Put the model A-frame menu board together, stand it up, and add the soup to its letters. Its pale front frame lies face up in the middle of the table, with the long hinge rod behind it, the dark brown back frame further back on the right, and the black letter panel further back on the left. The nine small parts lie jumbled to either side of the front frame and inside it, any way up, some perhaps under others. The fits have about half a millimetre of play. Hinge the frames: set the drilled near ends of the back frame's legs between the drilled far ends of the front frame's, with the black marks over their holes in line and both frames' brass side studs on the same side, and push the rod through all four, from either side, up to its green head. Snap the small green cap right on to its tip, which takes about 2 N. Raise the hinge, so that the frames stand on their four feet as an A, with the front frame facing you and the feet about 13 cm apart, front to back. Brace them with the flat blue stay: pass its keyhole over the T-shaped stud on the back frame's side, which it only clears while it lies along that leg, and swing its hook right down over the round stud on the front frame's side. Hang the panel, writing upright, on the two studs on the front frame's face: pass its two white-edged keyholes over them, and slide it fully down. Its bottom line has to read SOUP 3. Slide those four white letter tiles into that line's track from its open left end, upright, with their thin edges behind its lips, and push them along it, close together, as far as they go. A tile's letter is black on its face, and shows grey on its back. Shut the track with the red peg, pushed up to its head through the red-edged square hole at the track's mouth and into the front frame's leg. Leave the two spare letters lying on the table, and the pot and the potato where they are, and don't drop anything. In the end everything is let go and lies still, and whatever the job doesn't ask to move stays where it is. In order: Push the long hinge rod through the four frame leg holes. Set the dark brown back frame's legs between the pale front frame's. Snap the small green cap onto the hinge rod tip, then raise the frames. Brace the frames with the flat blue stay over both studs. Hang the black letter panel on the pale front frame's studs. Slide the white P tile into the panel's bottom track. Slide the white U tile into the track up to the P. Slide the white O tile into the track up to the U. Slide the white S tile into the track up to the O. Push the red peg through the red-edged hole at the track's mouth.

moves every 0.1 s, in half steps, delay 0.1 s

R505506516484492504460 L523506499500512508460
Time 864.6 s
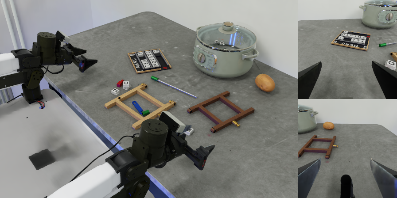C538 R534656412578522559560501420088 L443660529578530555558499419088

R512512535469486505460 L547512498500526515460
R521512561454472507460 L590508494502550520460
R527510575446462506471 L621492494507566519471
R528514584442452505483 L647482497510580516483
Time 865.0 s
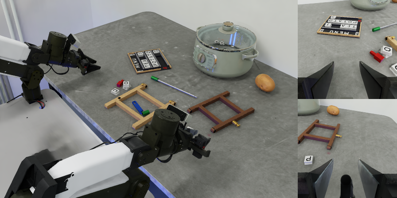C538 R537661419569542559568488428037 L451670527580548537541501409039

R526520585441446507494 L654490497510586514493
R523526582443442509500 L654506491506592514500
R519532581444438512500 L648514487502594513500
R516536578449434516500 L637520484499590510500
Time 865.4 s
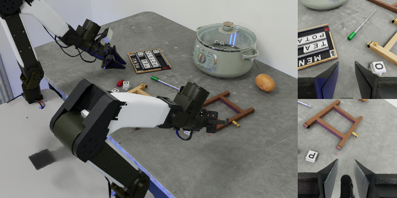C538 R543663432550565558586473456026 L475671527582557500497504400027

R514538578450432518500 L625524482496588507500
R514536578456428522500 L587516483495566503500
R510538574459426523500 L549508484496544499500
R507538571465424527500 L525500487497524497500
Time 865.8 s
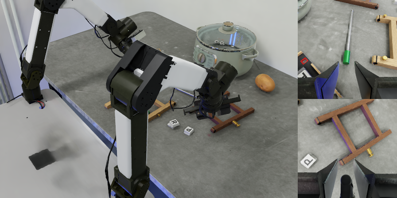C538 R550669450517587547597477508026 L499676525567561458447500415027

R503538570468422530500 L519496493497514497500
R495532549477440526500 L514494496499508497500
R486526525485458522500 L511494499
R482514509491476516500 L509492499
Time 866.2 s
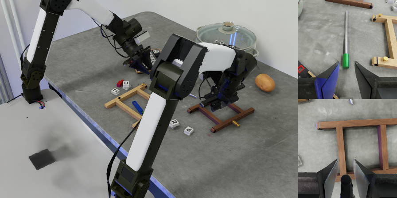C538 R554674463489594532587493548026 L501677524564561453441499420027

R486512506494486513500 L509494499
R485510502497494510500 L509494499
R485510500497496510500 L510492501
R485508500500498508500 L506494500
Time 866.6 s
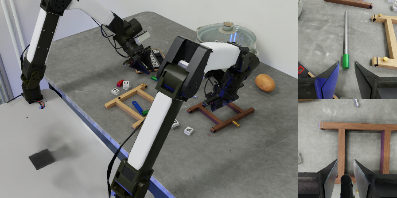C538 R554674464484594529583497555026 L501676524564561452440500420027

R485508500500498508500 L503496499
R487508500500498508500
R490508499
R494504500
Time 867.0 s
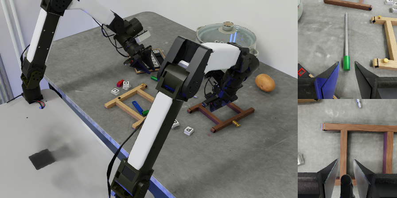C538 R553675464481594529583499556026 L502676524564560451440500420027

hold
hold
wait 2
L508512496
L513522491
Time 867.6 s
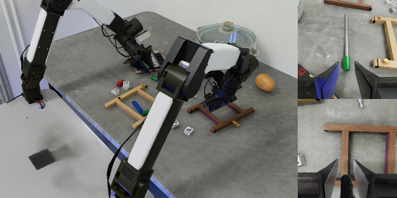C538 R552675464480594529583500556026 L502676524564560451439500420027

L513522491
L510520495
L507518498
L505520497
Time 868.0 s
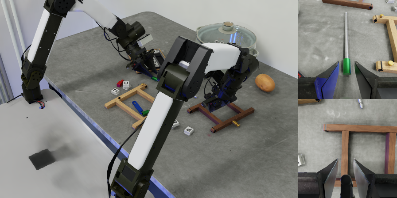C538 R552675464480594529583500556026 L504679522564559451439500421027

L504518499
L502514501
L502514501
L504516501
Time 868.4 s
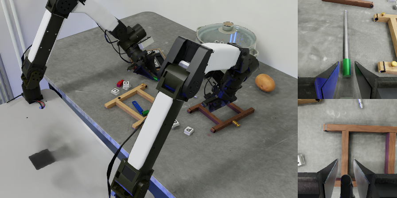C538 R552675464480594529583500556026 L505681522564559450439500421027

L502516501
L500512500
L499508502499498502479
L499508504499498502479
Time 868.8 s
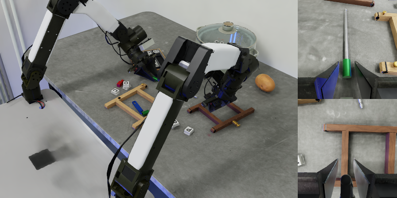C538 R552675464480594529583500556026 L506683521564559450439500421022

L499506504501498503489
L499504504501498503493
L499504504501498503493
L499506504501498503493
L499504504
L499504504
L499504504
L499504504
L499504502
L499504502
L499504502
hold
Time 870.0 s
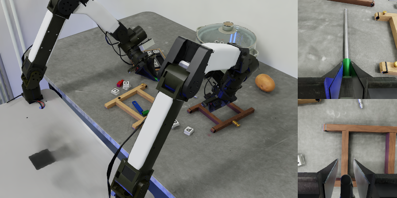C538 R552675464480594529583500556026 L506683521564559450439499421013

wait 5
R497516501 L497480503
R493530502 L497460503
R492538504 L482454509
R498536508 L471454512497506495490
R500528506 L442464524494512492490
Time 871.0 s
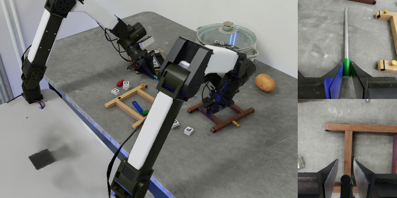C538 R551680464479594528582501557026 L503681523562563454440499420014

R501520504 L420470534492516491490
R499512502 L401470543491518489490
R501508503 L392470544491520487490
R500504500498502499479 L389470547492520485490
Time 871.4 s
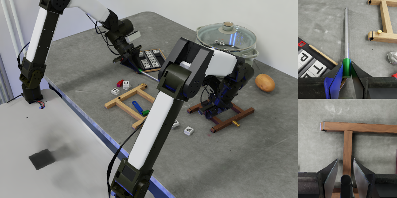C538 R551683465480594528582501557026 L487680534558565451437498423014

R500502500498502499479 L390470545492518485490
R500502500498502499490 L399472542492516485490
R502502501498502499492 L408474541491514487490
R503500499498502499493 L437486527493512487490
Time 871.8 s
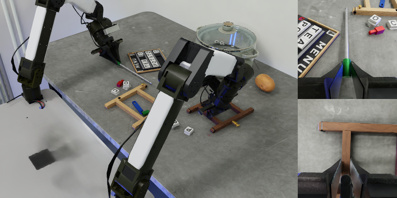C538 R551684465480594528582501557014 L464679546555564445431498428014

R501502498498502499493 L460494513493508487490
L494504498495504488490
L511510493495500488490
L520502489495496488490
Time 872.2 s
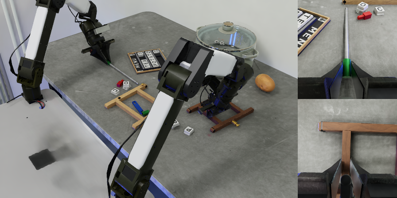C538 R551684465480594528583501556014 L456682549552562442427498432014

L521498488497496491490
L518492491498498493490
L517492493498500493490
L512492495498498493490
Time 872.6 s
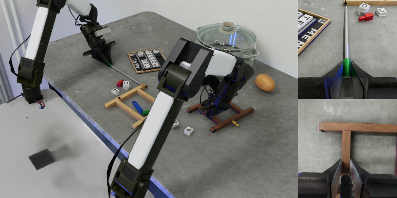C538 R551684465480594528583501556014 L457683548554560441427499432014

L511492497497498495490
L509492497
L509492497
L509492499
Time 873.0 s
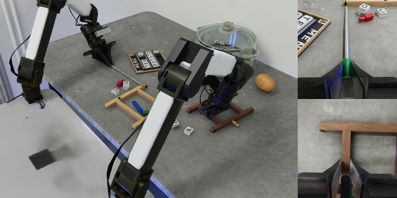C538 R551684465480594528583501556014 L458683548554560441427499432014

L507492498
L504492499
L504492499
L504494499
L504494499
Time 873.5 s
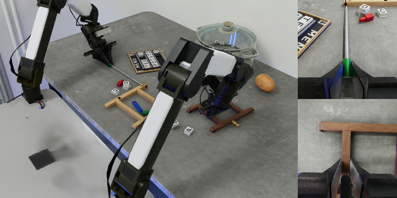C538 R551684465480594528583501556014 L458683547554560441427499432014

L503494499
L500496500
hold
hold
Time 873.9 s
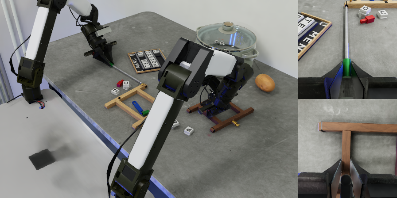C538 R551684465480594528583501556014 L459683547555559441427499431014

hold
R500480500
R500460500
R490456512502498501490
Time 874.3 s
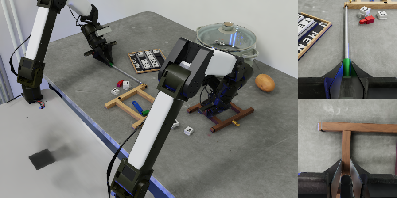C538 R551683465481594527583501556014 L459682547555559441427499431014

R479456527506494502490
R462470549506492500490
R448482561504490499490
R454490555504492499490
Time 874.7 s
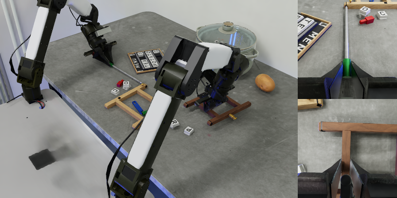C538 R546678468481595524582502557014 L459682547555559441427499431014

R454492555504492501490
R454490559504494499490
R448490566504492499490
R457490552506492502490
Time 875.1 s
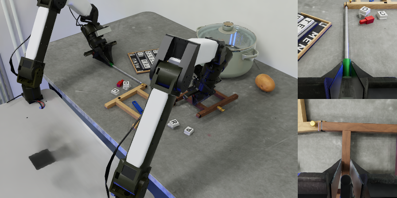C538 R538679478481596523580502560014 L459682547555559441427499431014

R458492548504494501490
R456492553504494501490
R444492564504492499490
R452492552504492501490
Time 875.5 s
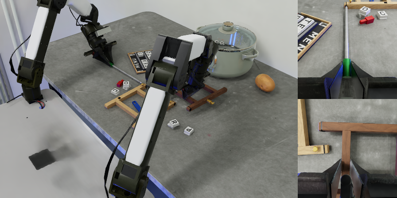C538 R530679487481596521578501563014 L459682547555559441427499431014

R461492544504494501490
R468492542504494501490
R469492541504494501490
R463492537503492503490
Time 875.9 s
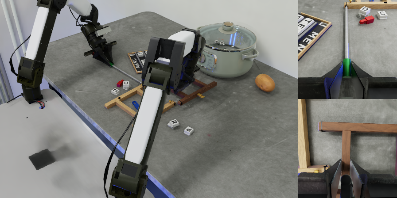C538 R524679493482596520576501565014 L459682547555559441427499431014

R470490530503494503490
R480492525
R483492520
R483492520504496501490
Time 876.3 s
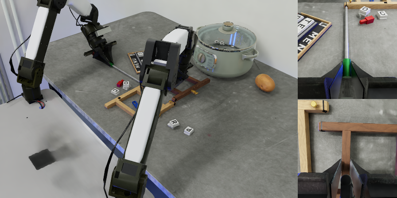C538 R518679498481596519575502566014 L459682547555559441427499431014

R483492520504496501490
R483492520503494503490
R486492517505496504490
R490492514505496504490
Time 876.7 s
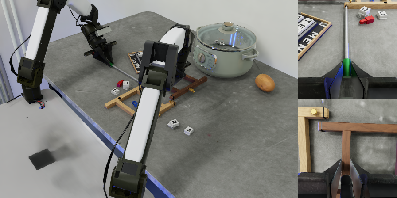C538 R517679501481596519574502567014 L459682547555559441427499431014

R490492514505496504490
R490490514506496502490
R491492510505496504490
R493492508505496504490
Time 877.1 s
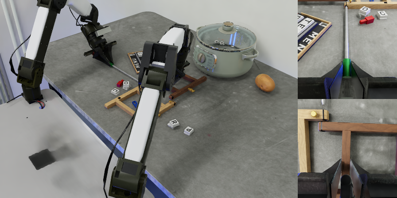C538 R516679501481596518574502567014 L459682547555559441427499431014

R495492509505496504490
R495492509505496504490
R494492506505496504490
R494496505
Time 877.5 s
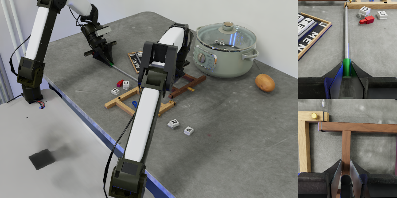C538 R516679502480596519574501567014 L459682547555559441427499431014

R499496504
R499496502
hold
hold
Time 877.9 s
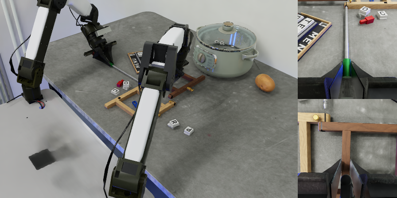C538 R515679502479596520573502568014 L459682547555559441427499431014

R499496502
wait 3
R499506502
R499514502
R499512504
R496508505
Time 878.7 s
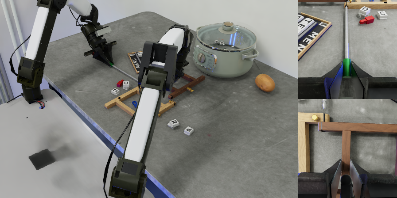C538 R515679503479596520573501568014 L459682547555559441427499431014

R496504505
R495508503
R494510498
R496510499
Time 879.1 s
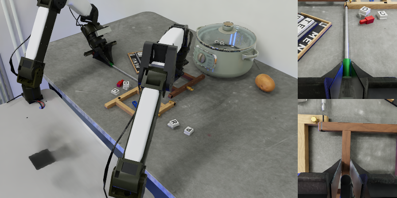C538 R515679504480596522573500569014 L459682547555559441427499431014

R496514499501500503490
R496518499503500505490
R498518499505500506490
R503510503506500506490
R503506503505500504490
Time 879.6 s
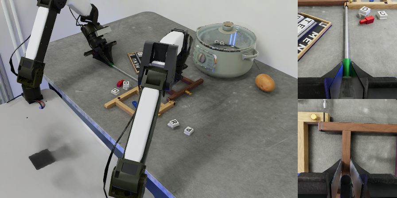C538 R514683503476595522573502569014 L459682547555559441427499431014

R503510503
R502508501
R500508500
R501506498
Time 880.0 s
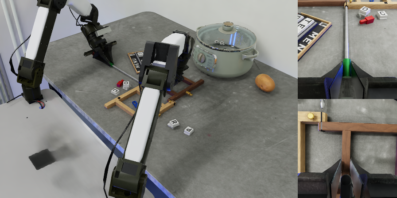C538 R515683503476594524573501568014 L459682547555559441427499431014

R501506498
R501506498
R501506498
R499506497
R499504497
R499504497
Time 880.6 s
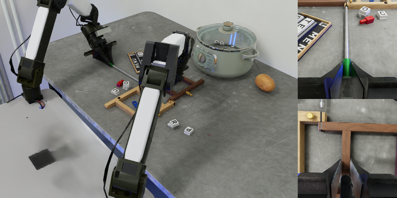C538 R515684504476594525573501569014 L459682547555559441427499431014

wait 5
L502498494504498501490
L503496490505498504490
L502498492505498504490
L502502494
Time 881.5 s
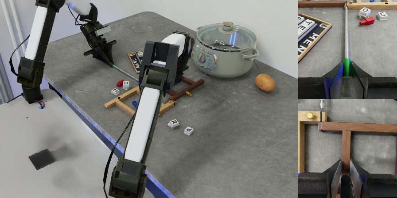C538 R515684504476594525573501569014 L459681546556560442428500431014

L499506497
L496506499
L499504496
L502504492
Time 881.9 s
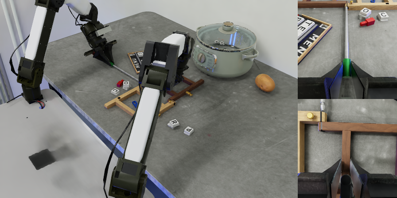C538 R515684504476594525573501569014 L459681546556560443428500430014

L507504492
L509504492
L509504490
L512502489
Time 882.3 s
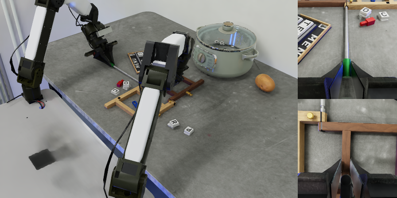C538 R515684504476594525573501569014 L460682545555561443428500431014

L508500494
L506500495
L503500497
hold
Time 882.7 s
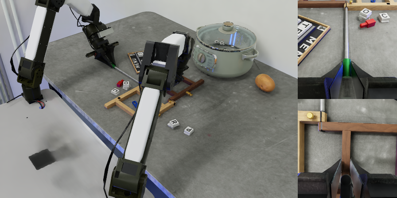C538 R515684504476594525573501569014 L461682544554562443428500431014

hold
hold
L506500494
L509500490
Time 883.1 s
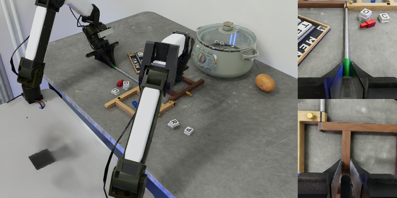C538 R515684504476594525573501569014 L462682543555561443428500431014

L512500489
L512500489
L521500479
L531500468
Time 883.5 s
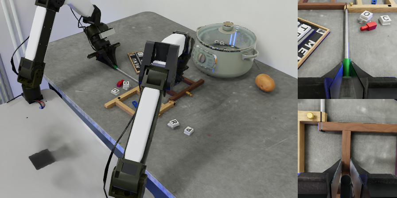C538 R515684504476594525573501569014 L464682541555561443428500430014

L540502460
L540502458498498499490
L540502458
L540502458496498499490
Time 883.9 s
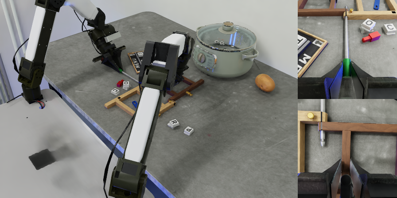C538 R515684504476594525573501569014 L470682534555562443428500430013

L540502460
L539500462
L526500477
L523500480499500497490
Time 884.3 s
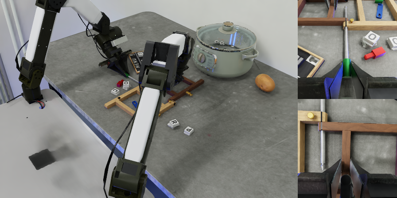C538 R515684503476594524573501569014 L477683527555561443428499430013

L523500480
L525500479
L518500483
L512500487
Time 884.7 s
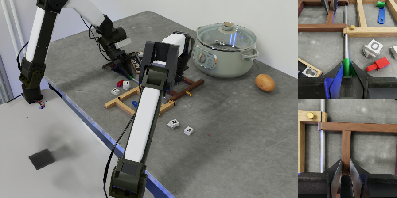C538 R515684503476594524573501569014 L481683523555560443428499430013

L511500491
L512500489
L511500491
L511500491
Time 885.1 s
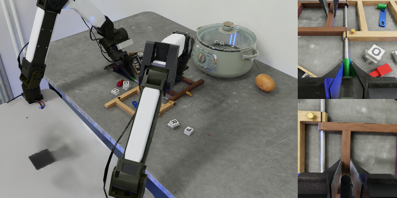C538 R515684503476594524573501569014 L483683521556560443428499430013

L511500491
L509500492
L506500494
L506500495
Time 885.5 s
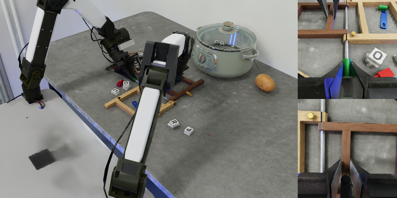C538 R515684503476594524573501569014 L484683520556560443428500430013

L504500495
L504500495
L504500495
L504500495
L504500495
L504500495
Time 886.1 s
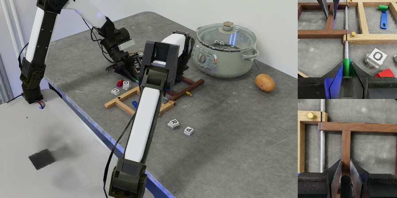C538 R515684503476594524573501569014 L484683520556560443429500430013

hold
hold
L497500503
L497500503
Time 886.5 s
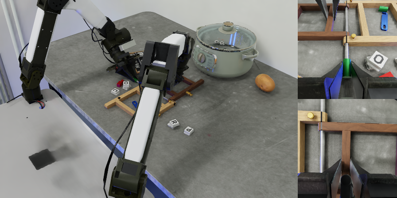C538 R515684503476594524573501569014 L485683519556560443428500430013

L497500503
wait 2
L501500496
L504500493
L507500492
L509500490
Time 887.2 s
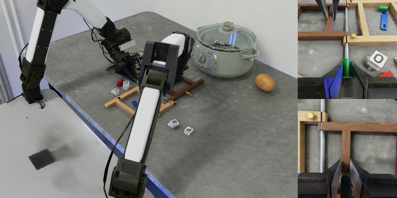C538 R514684504476594524573501569014 L485683519556560443428500430013

L512500487
L513500485
L515500484
L518500483
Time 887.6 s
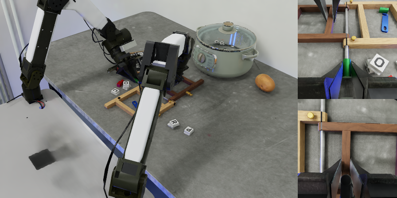C538 R515684503476594524573501569014 L486683518556560443428500430014

L518500483
L517500484
L512500489
L511500491
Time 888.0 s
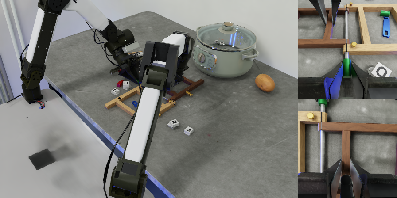C538 R515684503476594524573501569014 L489683515556560442428499430014

L512500489
L512500489
L512500489
L511502493
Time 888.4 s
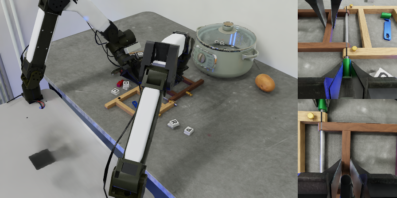C538 R515684503476594524573501569014 L490683513556560442428499430014

L508500494
L506500495
L505502497
L505502497
